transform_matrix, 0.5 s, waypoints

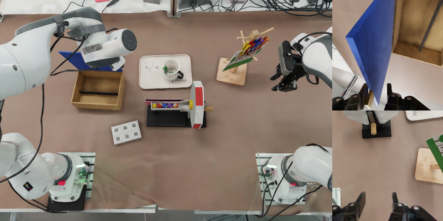R 328 -409 304, -5 22 -97, 99 -8 -7, 45. L 485 398 281, 30 69 -66, -93 6 -36, 32. Camera -43 27 1046, 32 1 -95, 0 -100 -1
right matrix: 0.094 0.994 -0.049 0.328 0.972 -0.081 0.222 -0.409 0.217 -0.068 -0.974 0.304; gripper: 0.045
left matrix: 0.213 -0.930 0.298 0.485 -0.722 0.056 0.689 0.398 -0.658 -0.363 -0.660 0.281; gripper: 0.032

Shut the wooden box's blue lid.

right matrix: 0.093 0.994 -0.050 0.328 0.972 -0.080 0.221 -0.409 0.216 -0.069 -0.974 0.304
left matrix: 0.335 -0.837 0.433 0.429 -0.731 0.059 0.680 0.403 -0.594 -0.544 -0.592 0.274
